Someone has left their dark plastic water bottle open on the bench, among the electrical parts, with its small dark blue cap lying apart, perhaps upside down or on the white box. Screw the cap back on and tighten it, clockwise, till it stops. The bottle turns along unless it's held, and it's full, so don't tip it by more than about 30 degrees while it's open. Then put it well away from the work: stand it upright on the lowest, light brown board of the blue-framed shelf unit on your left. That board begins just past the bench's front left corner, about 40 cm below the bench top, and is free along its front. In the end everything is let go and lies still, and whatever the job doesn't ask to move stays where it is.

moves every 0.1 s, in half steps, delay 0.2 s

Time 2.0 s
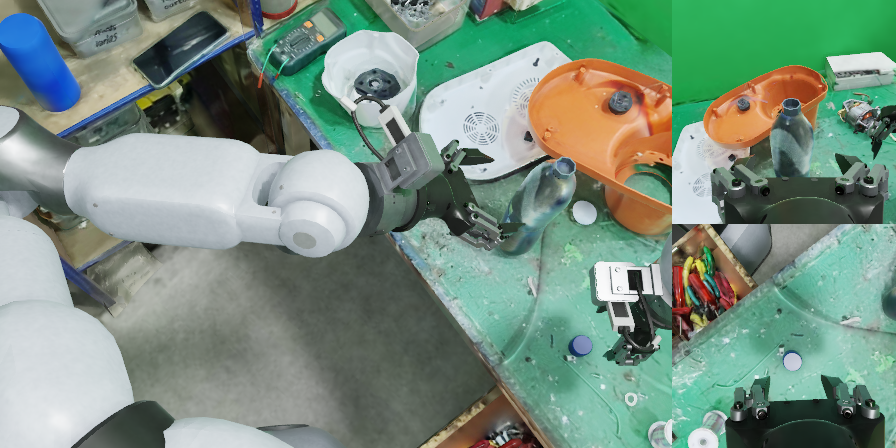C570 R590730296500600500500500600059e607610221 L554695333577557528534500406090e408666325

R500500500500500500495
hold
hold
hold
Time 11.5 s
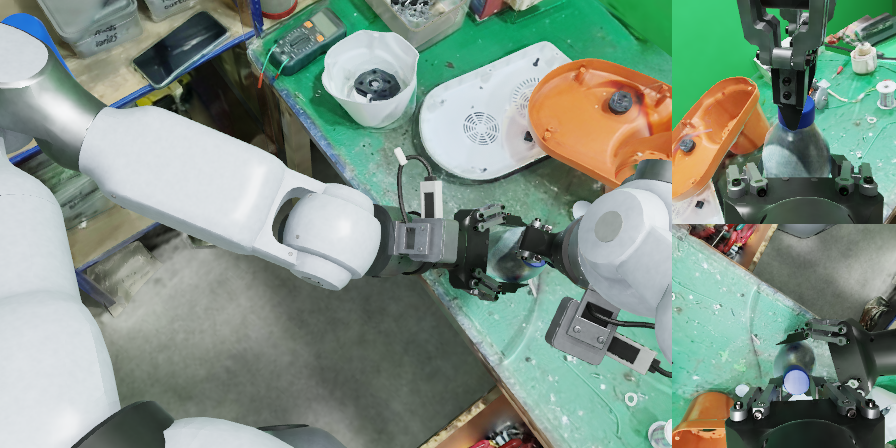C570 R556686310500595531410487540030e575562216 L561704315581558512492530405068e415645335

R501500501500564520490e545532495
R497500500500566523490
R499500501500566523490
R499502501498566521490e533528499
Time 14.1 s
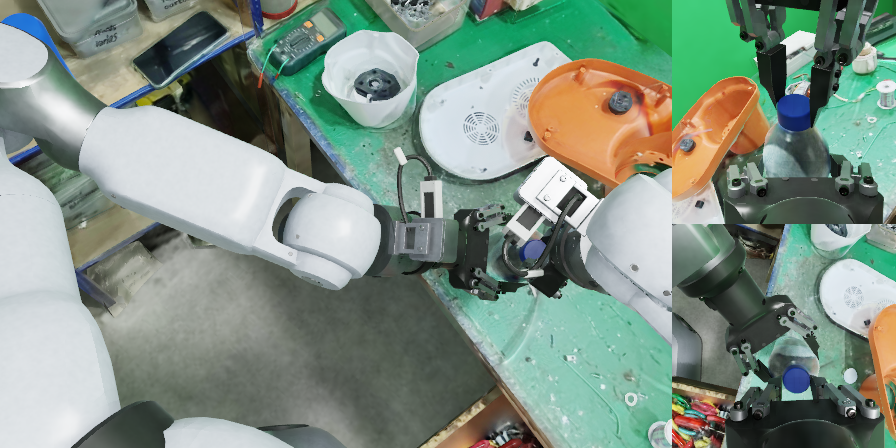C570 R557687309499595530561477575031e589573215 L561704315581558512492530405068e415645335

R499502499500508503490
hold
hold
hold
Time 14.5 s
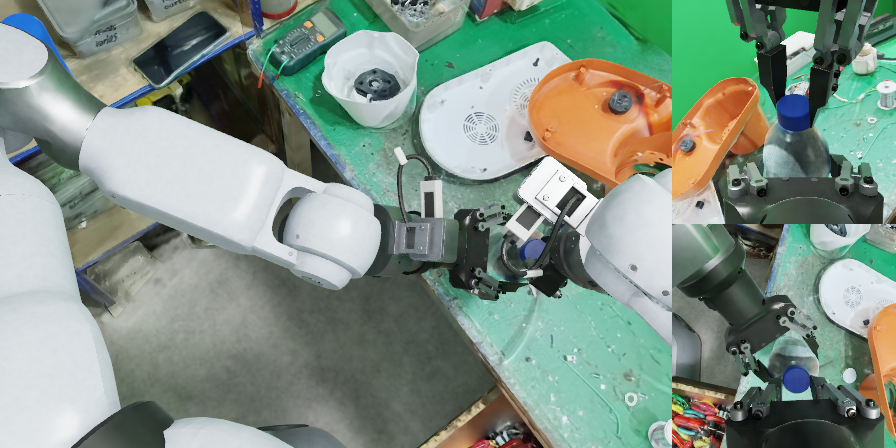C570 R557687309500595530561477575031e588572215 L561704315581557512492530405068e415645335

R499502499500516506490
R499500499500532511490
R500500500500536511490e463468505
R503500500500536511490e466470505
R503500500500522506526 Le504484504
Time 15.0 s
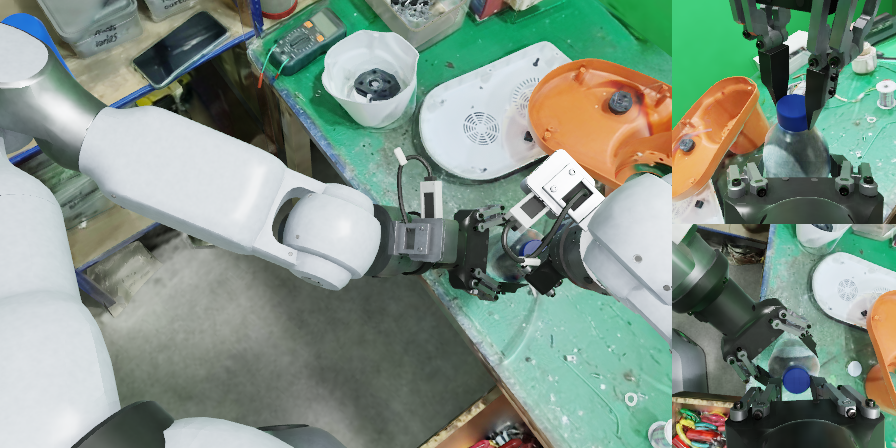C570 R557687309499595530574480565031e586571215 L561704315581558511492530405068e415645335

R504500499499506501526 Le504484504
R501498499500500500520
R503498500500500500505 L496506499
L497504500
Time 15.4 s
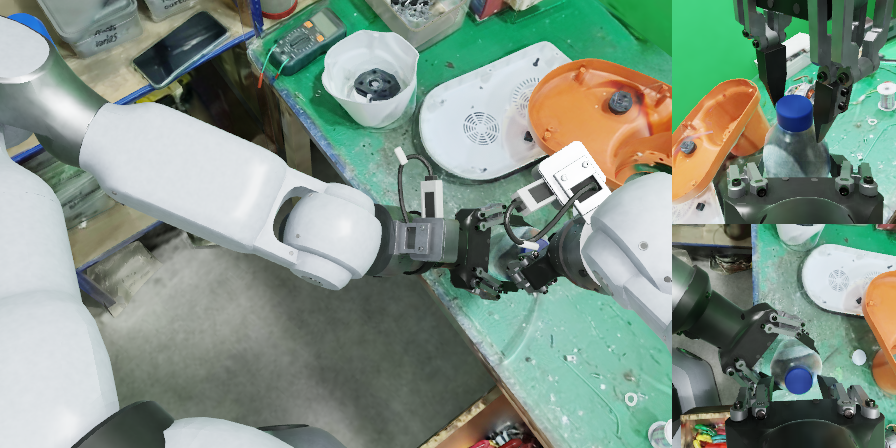C570 R557687309499595530582484555051e582567216 L561704315581557512492531405067e416643336

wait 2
R501480493
R502460487
R521442473501500499505e474460445 L486502508
R541438457501498499505e474460425 L474500514497496500490
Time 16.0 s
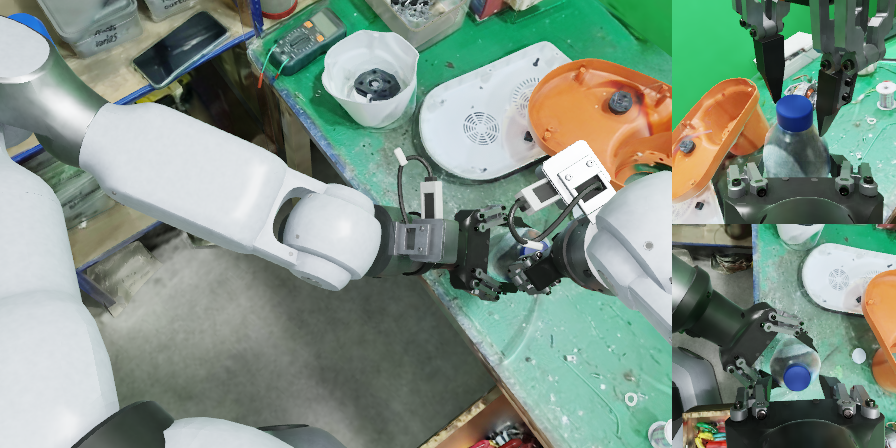C570 R557685308499596529582484555055e582566213 L561704315581557511492530405067e415643336

R564452451 L445496532493492499490
R568472450 L420492539487490498490e406464455
R550486462 L395492558484484498490
R530490476e469476477 L388488560483484497490
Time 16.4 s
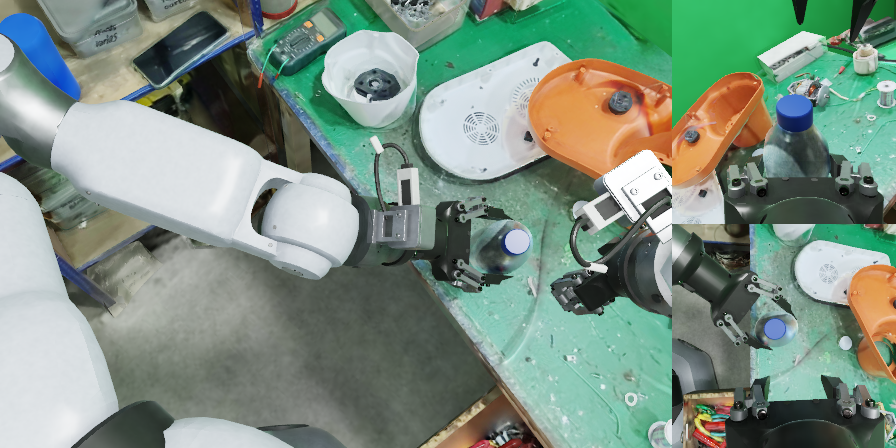C570 R566675300499595530582483555059e579560201 L553703319581557511495526404067e406640331

R511494489e452466500 L381494564484484498490
R509498494 L381494564484484498490
L381508564482482498490
Re457476514 L379520568482482498490
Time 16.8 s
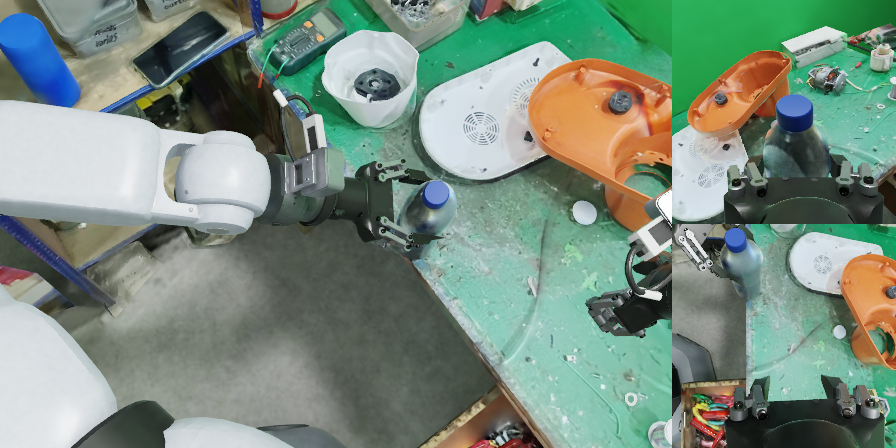C570 R572673295499595530582483555059e575557195 L530701330581557512505514401067e384631315

Re445470518 L378540564486476500490
R506498497 L379554562489468500490e471450442
L385572546492458500490e486452463
Re474488508 L388584543497450503490
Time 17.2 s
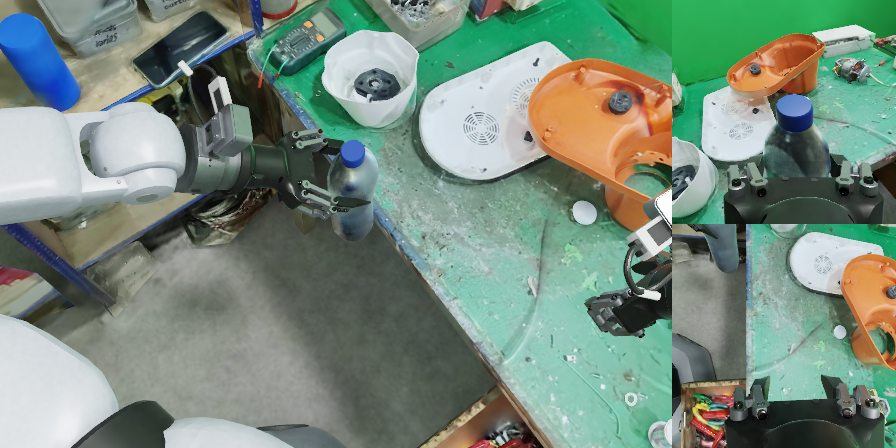C570 R572673295499595530582484555059e568554198 L507705343581556518520503402067e371623298

Re472486511 L398598524497452503490
L406604516496456501490
L408610515494458503490
L405610517496458501490
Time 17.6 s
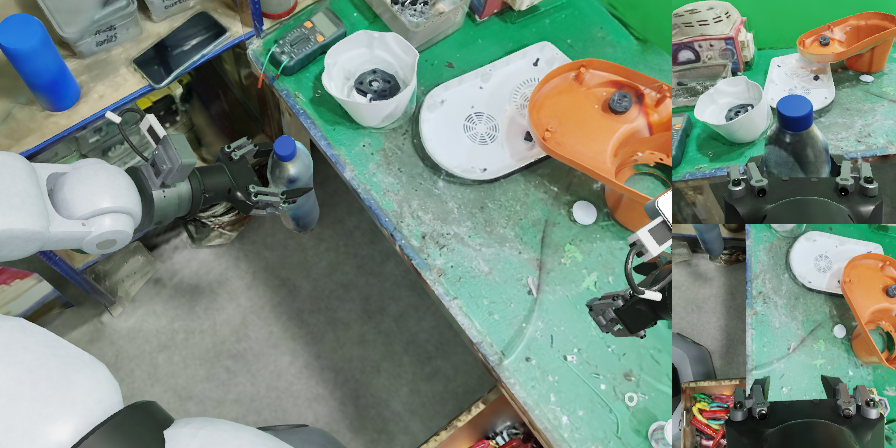C570 R572673295499595530582484555059e565552199 L488718352572556541548502413067e370618294

L404608516497458503490
L401610513496458504490
Re487496504 L401606510497456503490
Re487494504 L399604512497456503490
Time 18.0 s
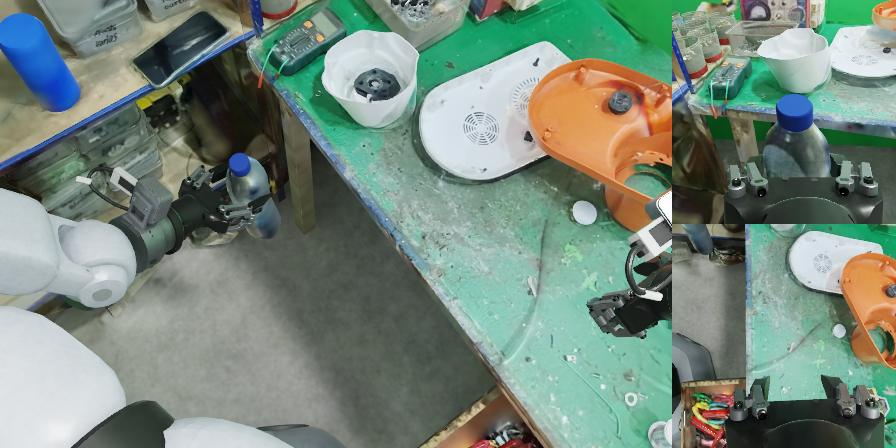C570 R572673295499595530582484555059e564552199 L467741358553556563576500435067e377625306

L401604508497458503490
L398600510500456503490
L397598506500454503490
L375602513500442500490e457616419
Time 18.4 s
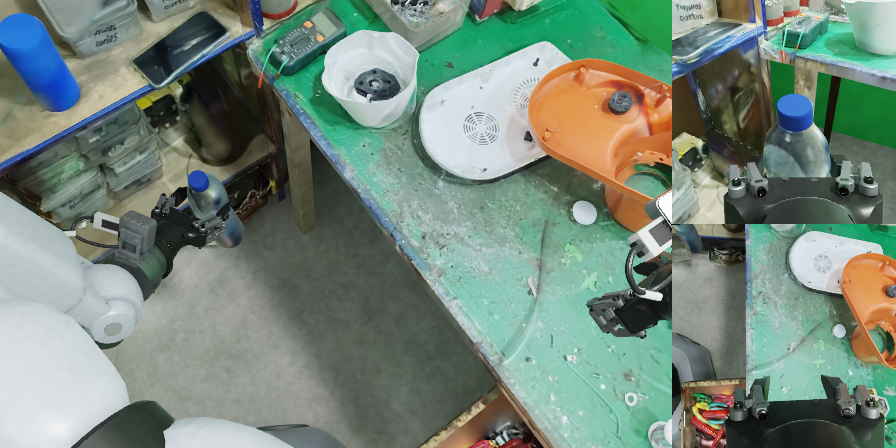C570 R572673295499595530582484555059e563551199 L449760360531557576593500462067e386638317

L344620510499430501490e456630398
L319628507500422503490e459634384
L306628505500422506490e471628382
L319614501500430506490e491610399
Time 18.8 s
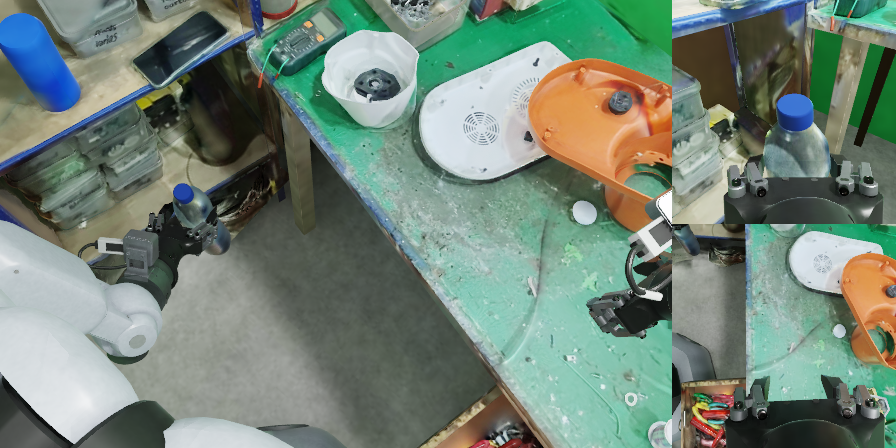C570 R572673295499595530582484555059e563551199 L440773362517557580598498481067e384652311

L374580506501450504490
L414560512501464501490
L442540509501476501490e510548451
L460524508503484503490e505538451
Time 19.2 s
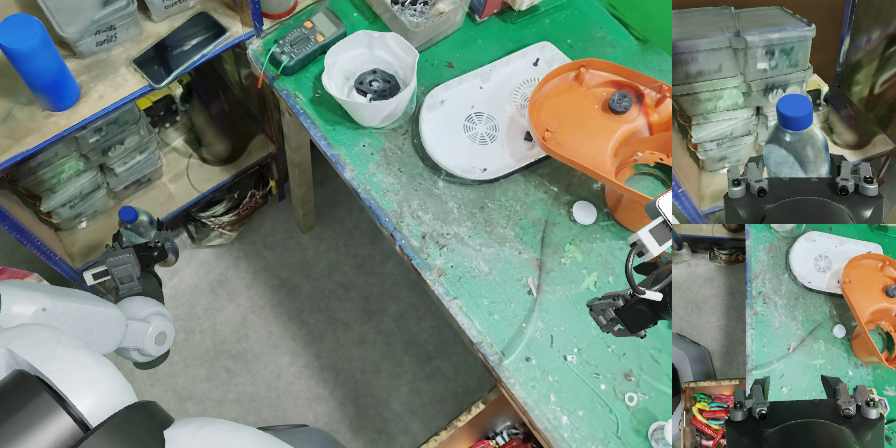C570 R572673295499595530582484555059e563551199 L408797362475558578595500531067e382675292

L475510500501490501490
L486502500
L493498501
L493500501
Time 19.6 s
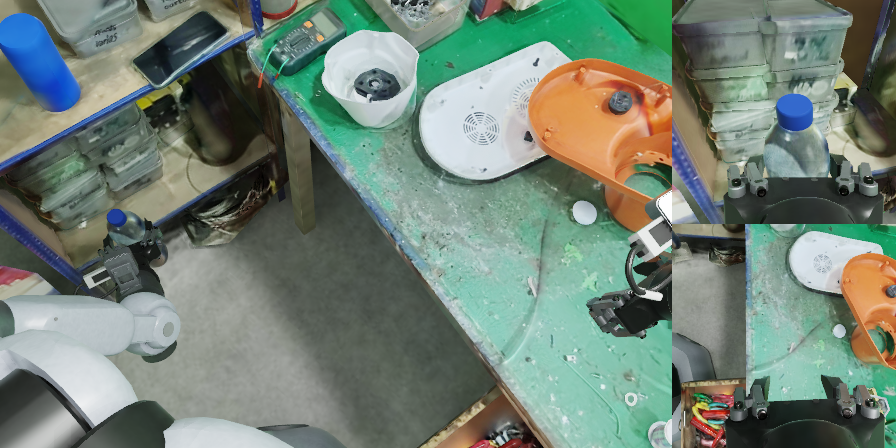C570 R572673295499595530582484555059e563551199 L402801362468557575592499540067e384682285

L494500500
L494500500
L494500500
L494500500
L494500500
L496500501
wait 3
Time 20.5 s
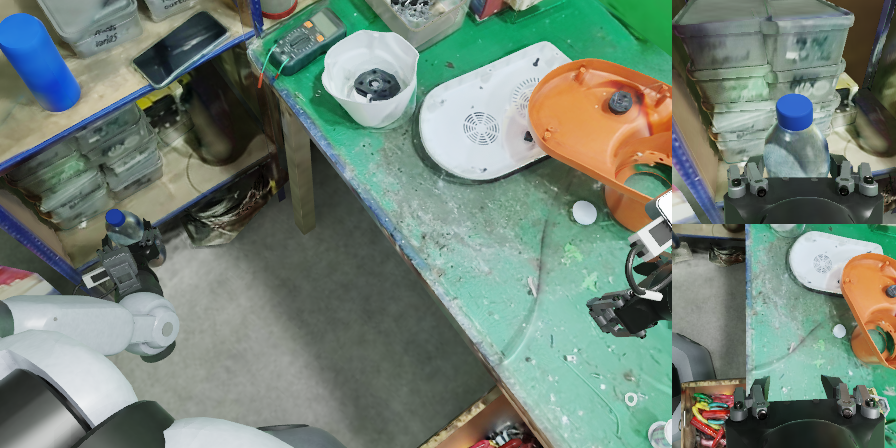C570 R572673295499595530582484555059e563551199 L401801362467557575592500540067e384682285

hold
L494502517
L487506532
L470512566500500500490e509518486
L460520590e517528486
L445520604500496500490
L445522607497498500490
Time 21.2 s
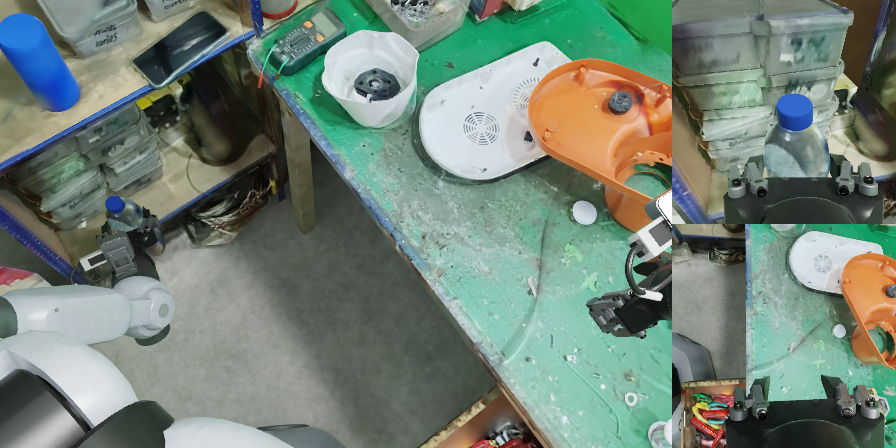C570 R572673295499595530582484555059e563551199 L399804372469558575593500538067e386684285

L457518587
L463516565e539530512
L480524534e538532502
L487526518
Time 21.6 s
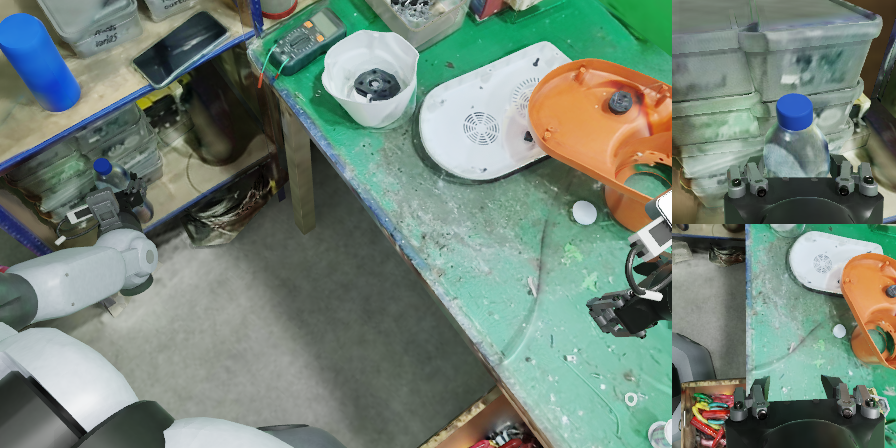C570 R572673295499595530582484555059e563551199 L390808391470559575593500537067e392689288

L493524507
L497520503
L500512500
L501506499
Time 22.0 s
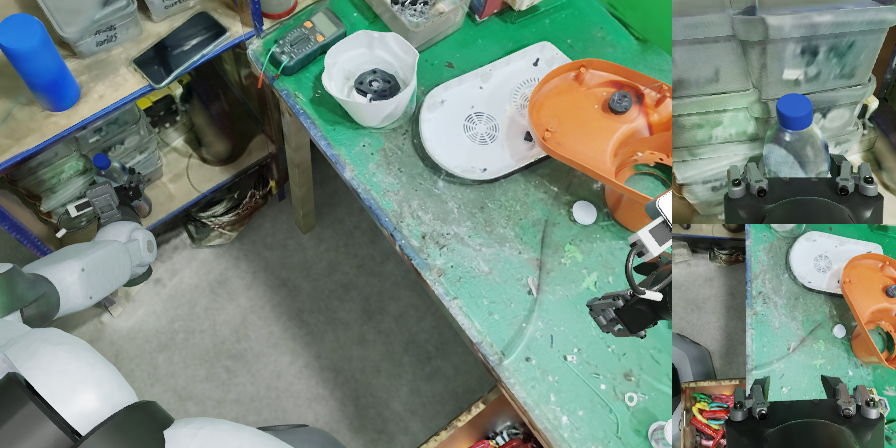C570 R572673295499595530582484555059e563551199 L388813395469559574592500539067e399694289

hold
hold
L504500499
L504500499
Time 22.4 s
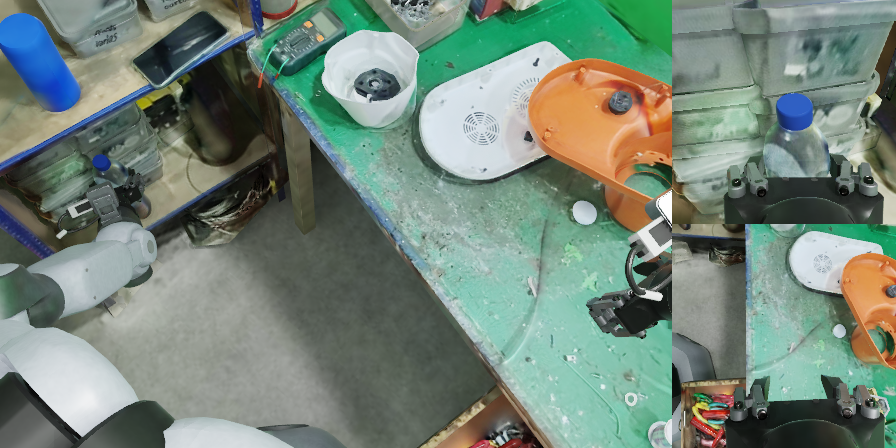C570 R572673295499595530582484555059e563551199 L387814395468559574592501539067e400695289

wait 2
L501504501
L501506501
L500508500
L499508499
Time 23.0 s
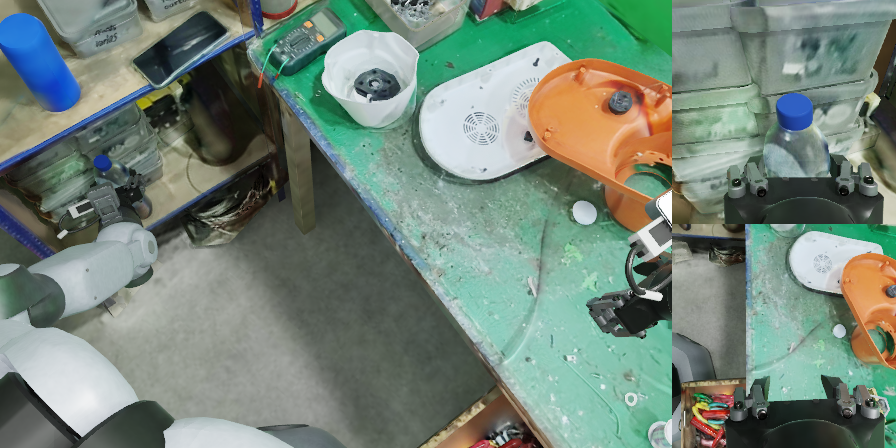C570 R572673295499595530582484555059e563551199 L388814395469559574592500539067e400695289

L500508500
L500508500
L500508500
L500500500
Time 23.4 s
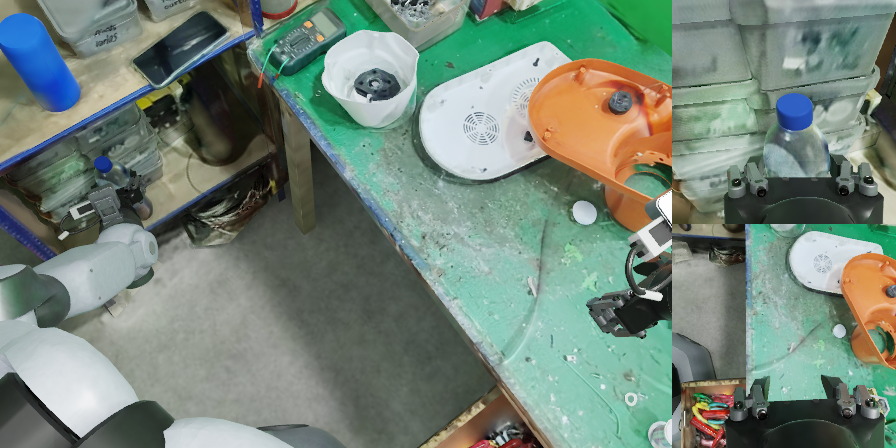C570 R572673295499595530582484555059e563551199 L388816395469559574592500539067e402696289

L500500500
hold
hold
L500500500500500500523
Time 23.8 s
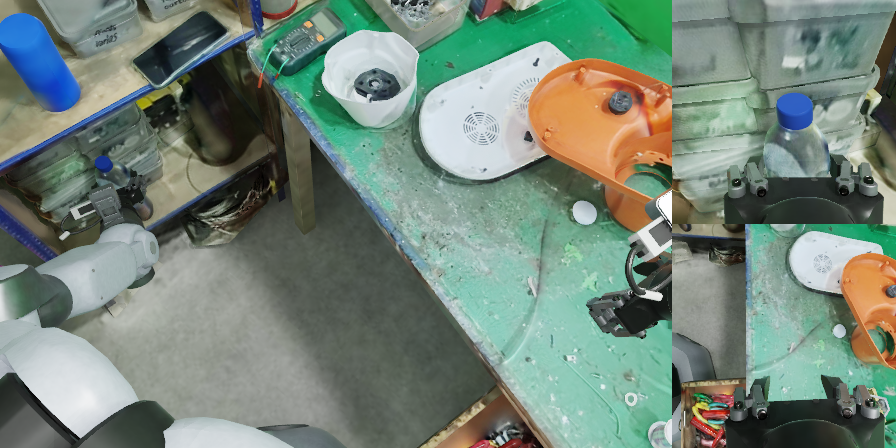C570 R572673295499595530582484555059e563551199 L388816395469559574592500539067e402697289

L500500500500500500523
L504494490500500500520
L509488480500500500506
L519480462
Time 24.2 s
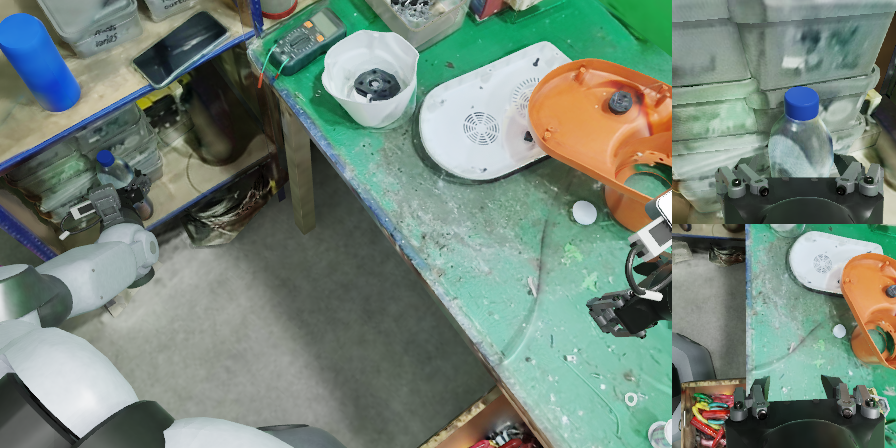C570 R572673295499595530582484555059e563551199 L388815395468559574592501539086e401696289

L526472447
L540464424
L549458407
L547468420e455474457
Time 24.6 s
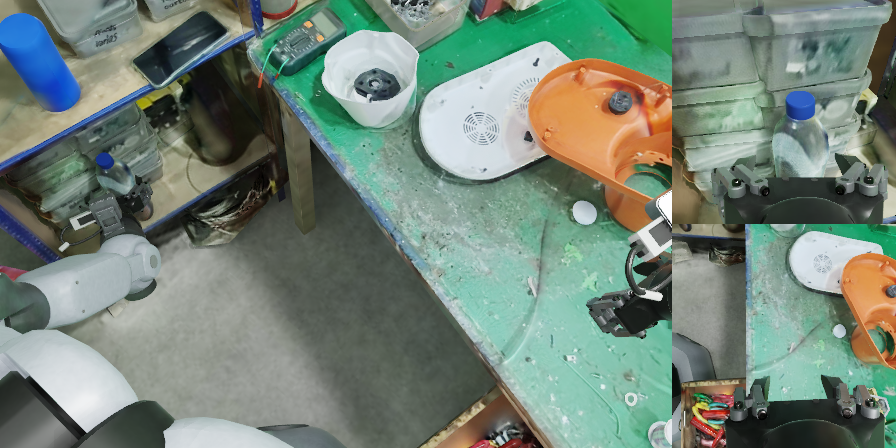C570 R572673295499595530582484555059e563551199 L389811389467558574592501539089e395692286

L537478438e471488459
L519490465
L509498486
L503500497
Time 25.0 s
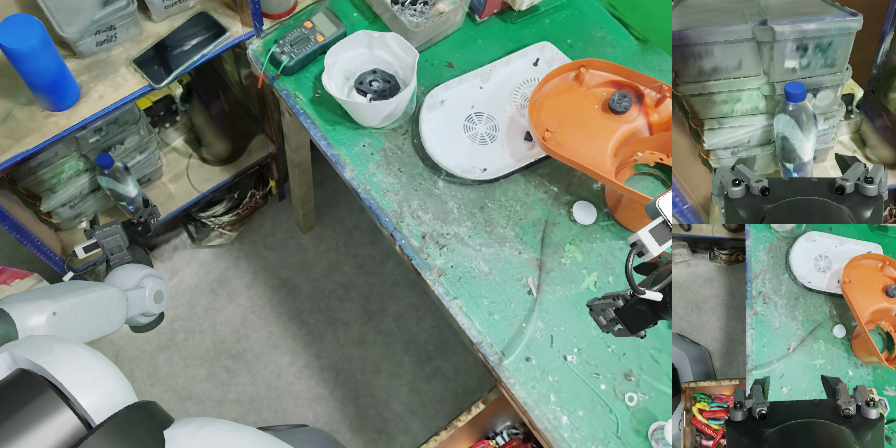C570 R572673295499595530582484555059e563551199 L397803373468559575592501538089e385687279

L501502496
L501502496
L501502496
hold
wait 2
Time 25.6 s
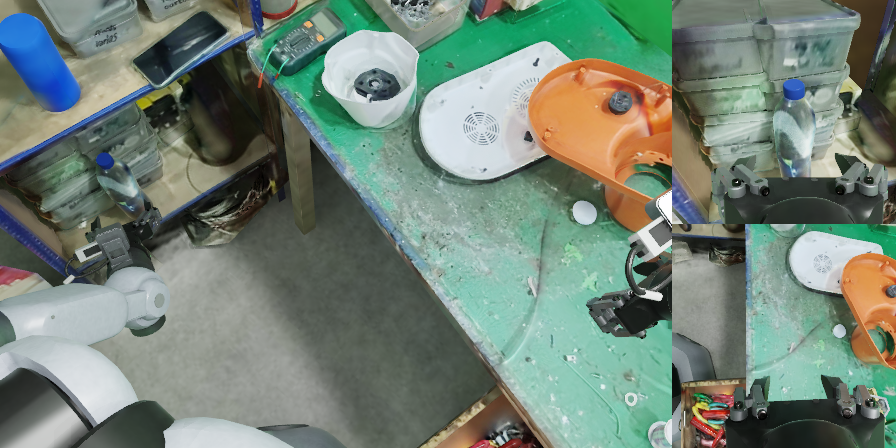C570 R572673295499595530582484555059e563551199 L397803372469559574592501539089e385686278

hold
hold
hold
hold
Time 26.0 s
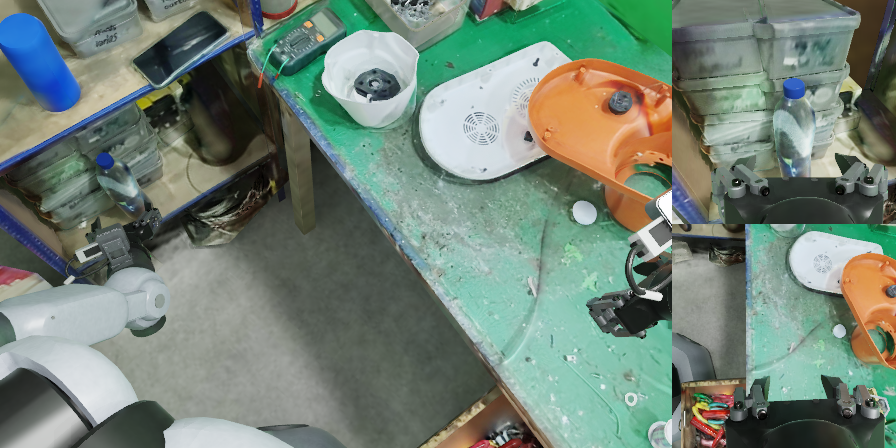C570 R572673295499595530582484555059e563551199 L397803372469559574592500539089e385686278

hold
hold
hold
hold
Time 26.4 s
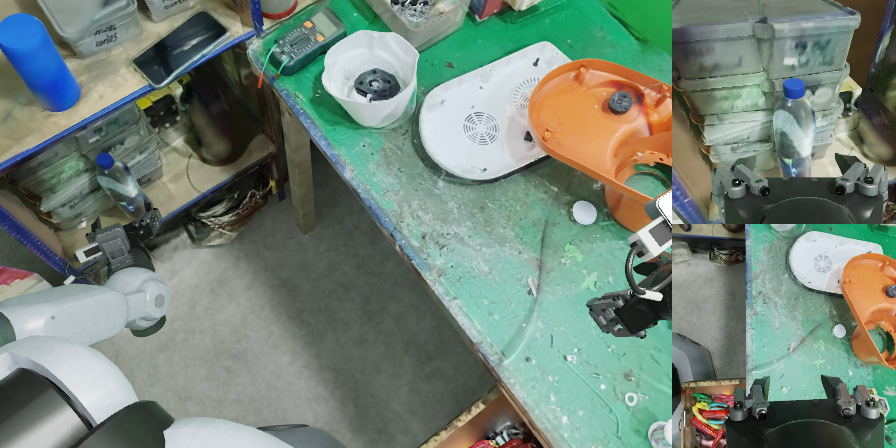C570 R572673295499595530582484555059e563551199 L397803372469559574592500539089e385686278

hold
hold
hold
hold
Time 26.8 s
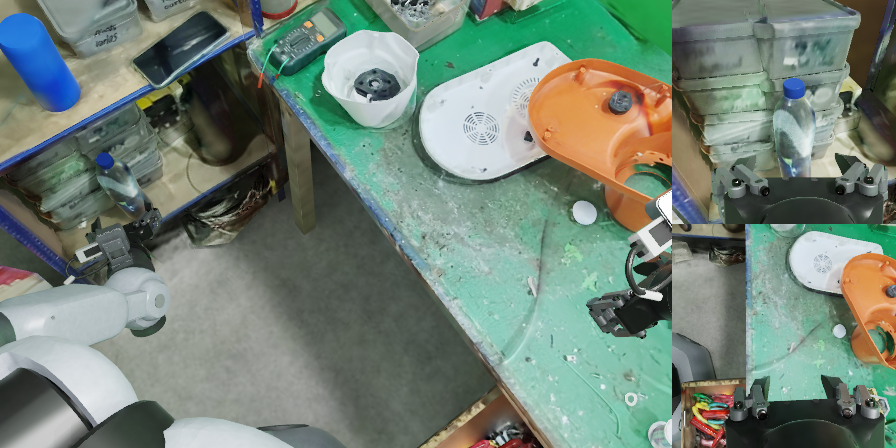C570 R572673295499595530582484555059e563551199 L397803372469559574592500539089e385686278

done
